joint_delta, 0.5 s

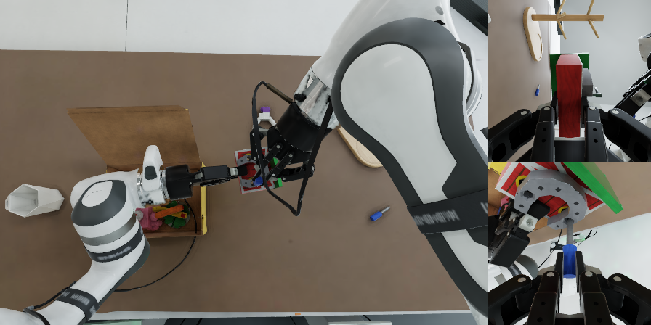R joints 18 29 1 -66 37 72 57, 508 -44 271, -54 43 -73, -57 -82 -6, 15. L joints -12 9 -14 -127 -110 116 50, 527 -6 188, 18 -98 -7, 2 -7 100, 28. Camera 462 0 751, 15 -2 -99, 1 -100 2

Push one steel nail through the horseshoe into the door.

R505497498477493525490485 L500500500500500500500472
